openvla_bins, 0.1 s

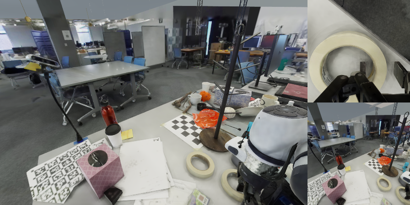R 304 322 426, 5 89 45, -28 45 -85, 47. Camera 517, -5 -89 -46

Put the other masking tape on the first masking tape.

128 122 125 128 128 128 137
